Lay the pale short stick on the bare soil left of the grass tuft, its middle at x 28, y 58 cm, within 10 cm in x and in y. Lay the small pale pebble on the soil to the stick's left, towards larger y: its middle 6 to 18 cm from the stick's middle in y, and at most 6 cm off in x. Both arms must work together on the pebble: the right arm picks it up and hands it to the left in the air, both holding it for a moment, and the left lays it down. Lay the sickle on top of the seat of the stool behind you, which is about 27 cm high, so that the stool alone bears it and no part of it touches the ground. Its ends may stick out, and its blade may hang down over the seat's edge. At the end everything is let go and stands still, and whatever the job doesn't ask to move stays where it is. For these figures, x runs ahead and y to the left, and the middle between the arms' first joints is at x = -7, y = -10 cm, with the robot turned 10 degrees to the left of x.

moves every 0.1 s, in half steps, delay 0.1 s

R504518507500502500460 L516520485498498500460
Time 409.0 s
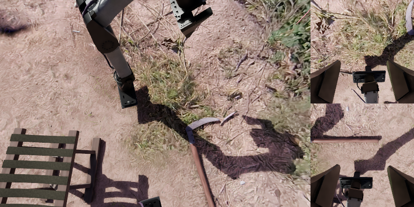C571 R573620193547587511521501402087 L528620364547588510523499403087

R509536514500506500460 L532540471498494500460
R518562529500510500465 L556568448496490499462
R525566535499516494487 L571576437496484493485
R534572539499522487493 L586580432497478487492
R544576539500526484500 L594580434498472483500
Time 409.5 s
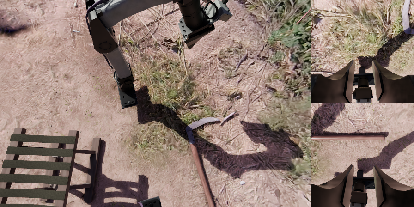C571 R573637200538592510520502402036 L536637352540592505523496403033

R550578541500528484500 L602580434496470483500
R556580542500530482500 L610588434495470485500
R558580543500532482500 L612598434495470486500
R560588543500532484500 L611602432495470488500
R562596543499532487500 L609598429493470486500
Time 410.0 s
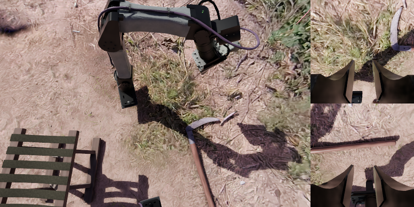C571 R577658209540592504508501400036 L552658336541591507533493406033

R561600545500530490500 L610596428493470486500
R559600547501530488500 L608600427493472488500
R559600547501530488500 L606602425493472488500
R557600546501530488500 L608598425493472488500
R557600546501530488500 L615586423492474484500
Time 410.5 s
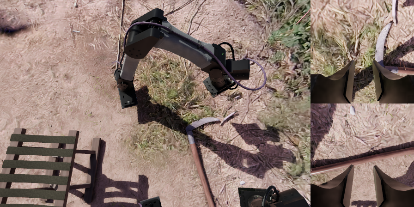C571 R583681218538593497495499400036 L568683321538592509544490411033

R553596546498530489500 L620578420490474481500
R549592543498528489500 L616578421492474484500
R543574535498524489500 L600568433493478486500
R543554529501522488500 L583558446495480488500
R539522519501516486500 L553530469496484491500
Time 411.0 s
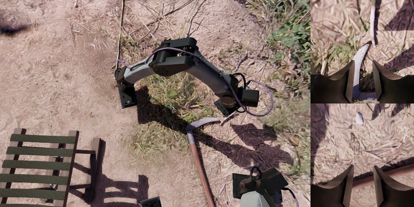C571 R587701226536593491483497402036 L586702306541591509553484416033

R534502512501512486500 L536506488498488491500
R531490507499508487500 L521494497499492494500
R526490504498506489500 L519492498501494494500
R522490503498506491500 L519492498501494494500
R519492505498506493500 L519492498501496494500
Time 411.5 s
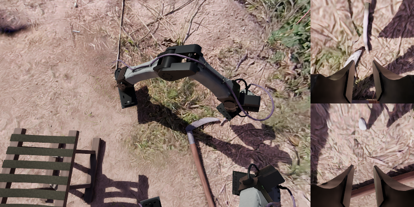C571 R589703227538592491479499402036 L589703304543590509555482419033

R518492504498504493500 L513498499
R512496503 L504504499
L500508500
L498506500
hold
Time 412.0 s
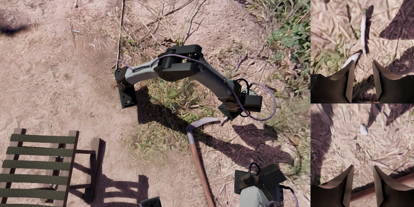C571 R591702227541591489477498403036 L590703304544589510556482419033

hold
hold
R511506498502492511500 L514516501494504509500
R519514496502482519500 L528534503487506520500
R532528493501468537500 L536560504480512534500
R527540484502454554500 L523584516476516548500
